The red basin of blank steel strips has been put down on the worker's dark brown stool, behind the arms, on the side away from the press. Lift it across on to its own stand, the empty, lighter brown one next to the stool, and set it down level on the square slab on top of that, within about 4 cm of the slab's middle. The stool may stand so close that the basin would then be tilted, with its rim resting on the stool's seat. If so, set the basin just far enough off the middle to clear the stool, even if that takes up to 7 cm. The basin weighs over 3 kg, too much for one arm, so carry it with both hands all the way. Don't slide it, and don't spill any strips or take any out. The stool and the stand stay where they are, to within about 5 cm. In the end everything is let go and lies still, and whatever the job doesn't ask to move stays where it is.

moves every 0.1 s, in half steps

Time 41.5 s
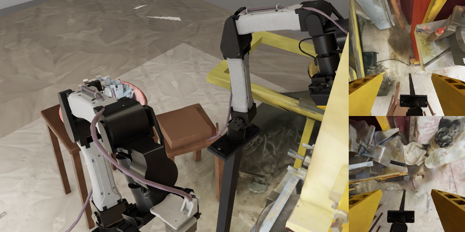C539 R496662358535587465431499428094 L615668469529588464426497433094

R515502515500492500463 L509502513500494500463
R531504528498482502463 L521506525502488500463
R551506551496468502483 L536510548502478500482
R563504567494460502500 L545514564504472498500
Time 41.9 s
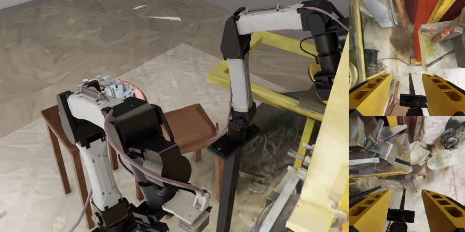C539 R502665363537588471440499420058 L618669474532589466432497427057

R570500586490452501500 L552518581504466498500
R571496596486446499500 L553518591506462498500
R567498604486444499500 L551516603506460498500
R562500607486442499500 L549516607508458498500
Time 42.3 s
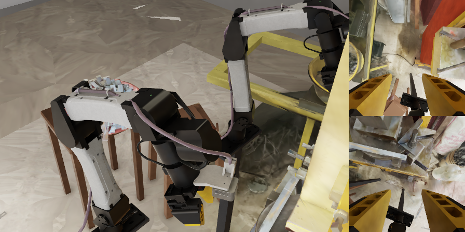C539 R516667381543588481468495405058 L627671490539589476450499414057

R556502611486442499500 L542518614508458498500
R550502613486442499500 L536520618508458500500
R542502618486444497500 L528520624508456500500
R538502620486444495500 L523518625508456500500
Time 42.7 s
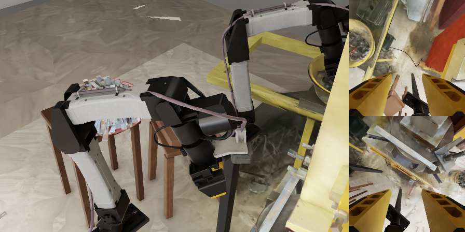C539 R525669402547588493503490401058 L633674510544589490473502404057

R527504626488444495500 L513520631508456502500
R521504627488444495500 L505520634508456502500
R515506631488444495500 L493520638508454502500
R511510635488442495500 L485520639508454502500
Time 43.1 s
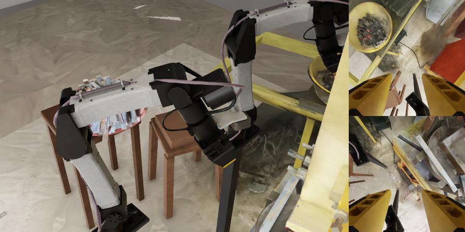C539 R529670425549587505537485408058 L633677534544590505500505400057

R501516638488442495500 L473520641508454504500
R493518642488444495500 L463522640508454506500
R480516645490444493500 L449522640508452506500
R474516647490444493500 L441522639508452506500
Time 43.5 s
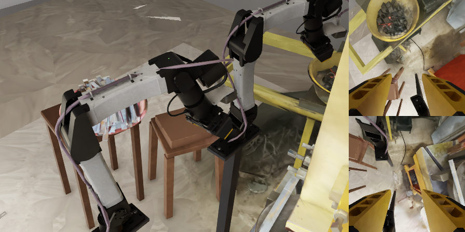C539 R527673451547586519566480427058 L626680558538590519528508404057

R460520646490444491500 L425522636506452506500
R452520648490444491500 L415524634506452508500
R436520645493446490500 L403524627504452508500
R430520643493446490500 L398524619504452508500
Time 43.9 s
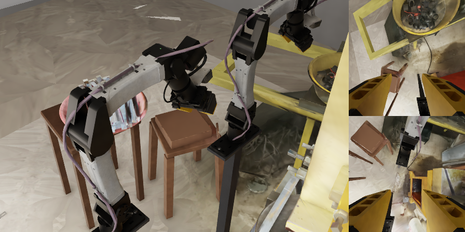C539 R517677478541586531585476454058 L611683581528591531554512417057

R419518638495448488500 L388524608504452508500
R413520634495450488500 L383526600504454508500
R403518627497452488500 L375526588501456510500
R399516623499454488500 L370526581499456510500
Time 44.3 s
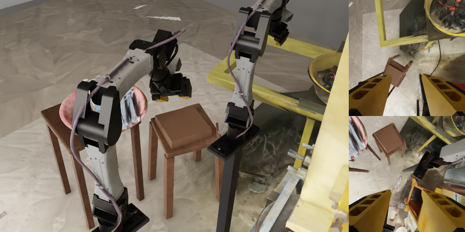C539 R499683501533586539594471483058 L590687598516591538574515435057

R392512617503456488500 L366526569499456510500
R388508614505458486500 L363526563502456508500
R380504610509458486500 L359524549500458508500
R374504606509460486500 L358528539498458508500
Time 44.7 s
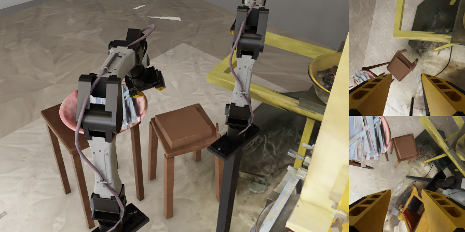C539 R478689519525585546594467509058 L566691608502591540588517456057

R369510595509460488500 L356530529498460508500
R365512591511462489500 L357530521496460508500
R361516583511464491500 L357530509494460508500
R358516579513464491500 L358530503496462508500
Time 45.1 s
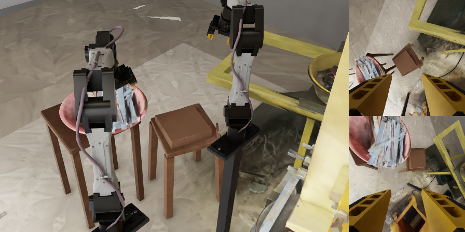C539 R453696532517583553588463529058 L541696611490592537595519477057

R354520570513466491500 L358528493496462508500
R352524564513468491500 L359528483494462508500
R351530556512470493500 L363532473494462508500
R349532552514470493500 L366534467494464506500
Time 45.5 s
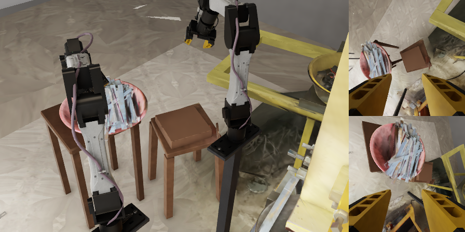C539 R427705540508581559579459545058 L518700608480593532598522498057

R360532543514474495500 L378532460492466506500
R370532537512476495500 L388532458492468504500
R396524531512482497500 L412528463492474504500
R416516530512486499500 L428524466494480504500
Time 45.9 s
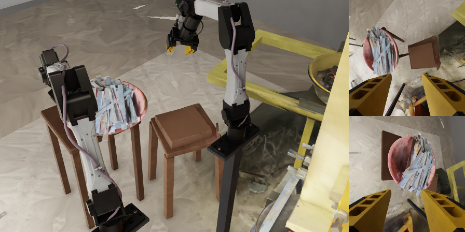C539 R406714543502579562571456554058 L500704601474593525596523514057

R453498524510492499500 L457516480496488504500
R477484523510496499500 L477510487498494502500
R491474522510500501500 L488508493
R491474522510500501500 L490506495
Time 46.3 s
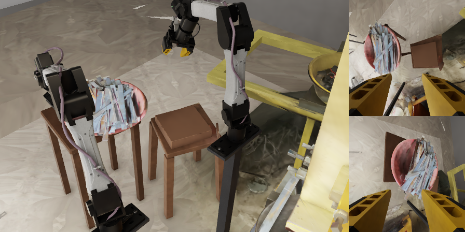C539 R403716544501579562570455556058 L497705600473593524596524517057

R491476520510500501500 L490504495
R491476520510500503500 L492504498
R493482514506500500500 L492504498
R496492508 L496504498
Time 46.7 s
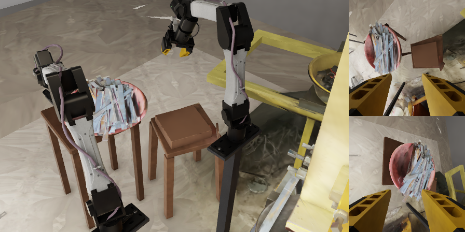C539 R402713546500576565570453554058 L496705599472593523596524517057

R498500504 L496504498
R498506498
R498506498
hold
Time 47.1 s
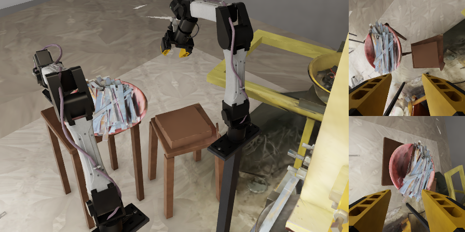C539 R402713547500576565570453554058 L496705599472593523595524518057

hold
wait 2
R484520509504500498500 L487526511500500506500
R467538520506500496500 L473554525499498512500
R442568535512500493500 L454594532495498520500
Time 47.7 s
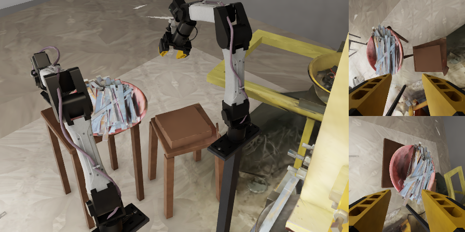C539 R398717549501574567569451553058 L492710603467591526594529519057

R430588542515500489500 L444620537491498524500
R429596546519502485500 L440630535490496530500
R435596549521502483500 L438632533488496533500
R445590553525504481500 L436628529488496539500
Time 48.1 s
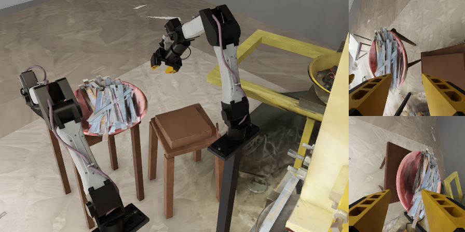C539 R384735556504567574565442549058 L480732612451584525587544521057

R453588554527504479500 L436628529488496545500
R467584548529504477500 L443620519487494549500
R480582543531504476500 L448614507483494551500
R500566532525504477500 L460586496484494541500
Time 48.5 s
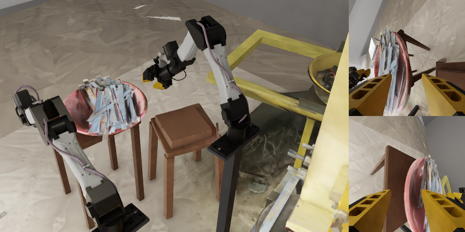C539 R376751564509554584559429539058 L468753616430568523572565524057

R515552525517504481500 L474564491482496531500
R517520517511504487500 L488526495489498519500
R511496513508504494500 L496504500493500510500
R507484510506504498500 L502492506496502506500
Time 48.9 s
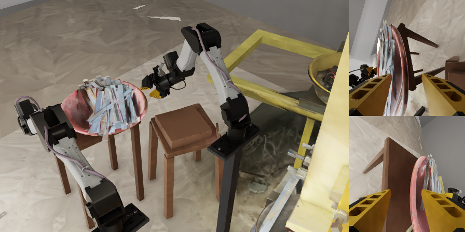C539 R377758565513549586553423536058 L465759614424562518565573521057

R505484510506502500500 L505492510
R506488508 L505492510
R508492506 L505492510
R506498502 L505494510
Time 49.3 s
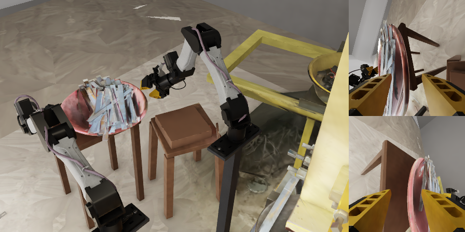C539 R377756566513548587553423534058 L465759614423562518564574520057

R504498500 L505494510
R504500500 L503494510
R504500500 L502496508
R504502500 L500494506
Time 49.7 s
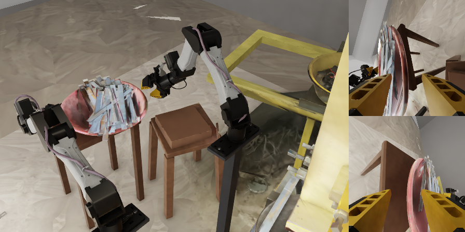C539 R377756566513547587554423534058 L465759614423562518564574519057

R504502498 L498496504
R504502498 L498496504
R504502498 L498496504
L498496504
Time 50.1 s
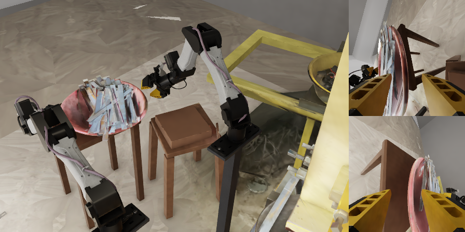C539 R377757566513547587553423534058 L465759614423562518564574519057

R502496502 L498496504
R502496502 L498496504
R502496502 L500496504
R502496502
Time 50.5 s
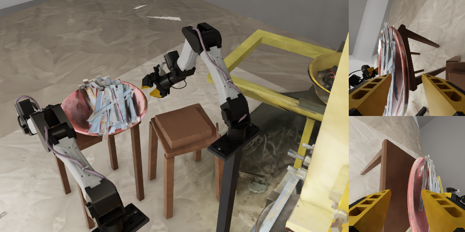C539 R377757566514547587553423534058 L465758615423561518564574520057

R500496500
R500496500
R498496500
R498492502
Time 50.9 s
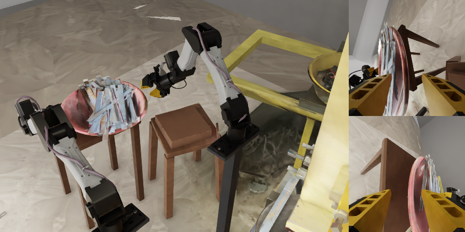C539 R377757566514548587553423534058 L465758615423561518564574520057

R498492502
R498492502
R513504513500500502495 L482512493502498500490
R525514521500500502495 L469524488502498500490
R525516521 L469528486500500498495
R525522519500498502494 L469542476494500496493
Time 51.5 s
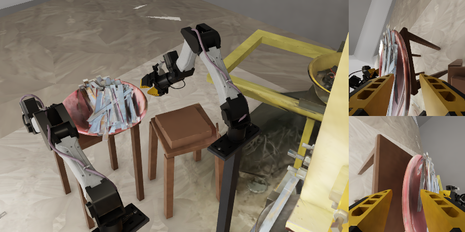C539 R382756569515547587554422532052 L463758616422559520563575522046

R517532513498496500494 L467544472494500496493
R512540507 L469540476496500496500
R510548505496496500500 L475536479496502494500
R510550503494496500500 L479532483496502494500
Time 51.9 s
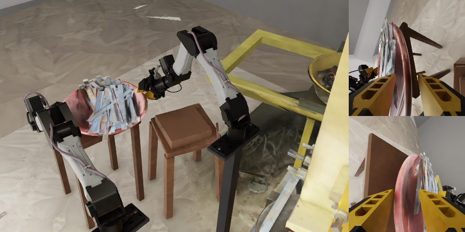C539 R384755571515545588555422531048 L459762614422560519563575521041

R510556501494496500492 L479530485498502496495
R510556501494496500492 L481530485498502496495
R510556501494496500500 L481532481496502494500
R510556501494496498500 L481532481496502494500
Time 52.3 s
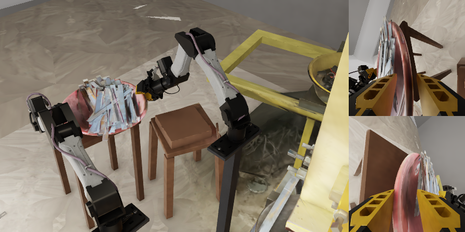C539 R386757572515546588555423531040 L457763613422560519563575521037

R508552498494496498500 L485526483
R504548498496496498500 L489524485
R500542496 L493522488
R498542494 L493522488
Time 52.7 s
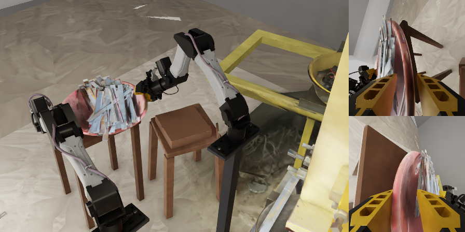C539 R387758573515546588554422531040 L456764613422560520563575520037

R498542494494496500500 L493522488
R498542494494496500500 L493522488
R498538494 L495520488
R498524498 L498512494
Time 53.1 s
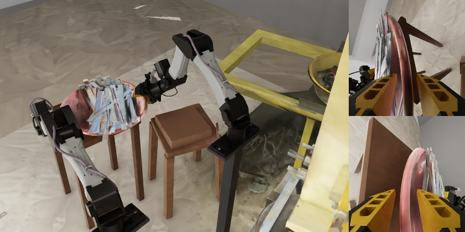C539 R387764571514548586553423534040 L455766611423561519564574520037

R498504502 L500504498
R496488506
R496484508
R498486506
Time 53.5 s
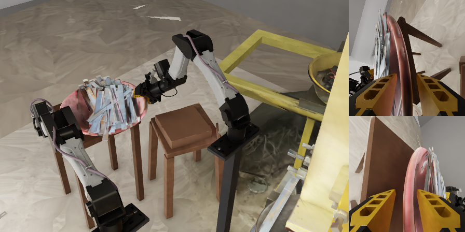C539 R387764572513548587554423534040 L455766611424562520565574520037

R500492502
hold
hold
R500498498500502500460 L500500498500498500464
